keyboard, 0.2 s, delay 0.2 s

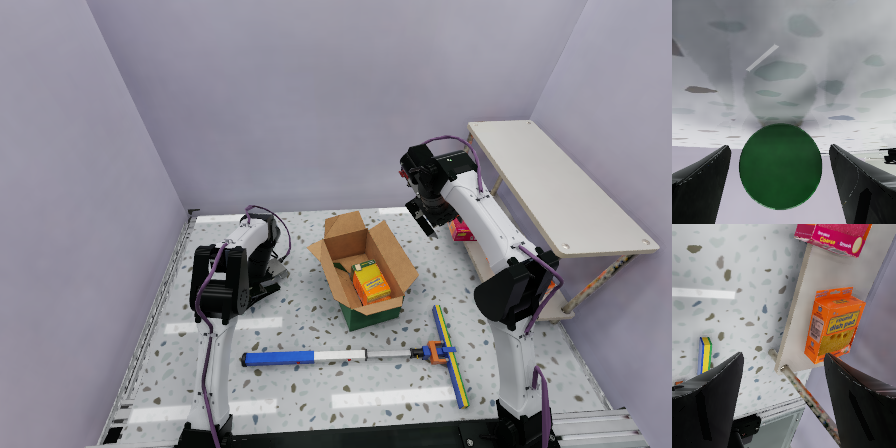R 284 578 536, 37 84 40, 82 -50 28, 66. L -285 786 447, -34 89 -30, 68 1 -74, 83. Camera 812, 0 73 69, 100 0 0

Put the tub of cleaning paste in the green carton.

L> a1 f1 s1 x40
